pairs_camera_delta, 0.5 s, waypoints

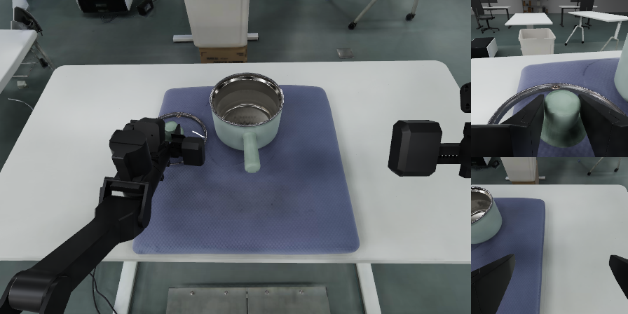R 274 -29 410, 1 -28 96, 100 -1 -1, 86. L -146 -64 673, 14 -66 74, 99 10 -10, 27. Camera 612, -3 -56 -83

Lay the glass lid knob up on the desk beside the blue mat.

R: position x=+0 y=+0 z=+0 rotation rx=+0.0 ry=+0.0 rz=-0.1 | L: position x=-1 y=-17 z=-23 rotation rx=+0.3 ry=+0.1 rz=+0.0 grip=-27
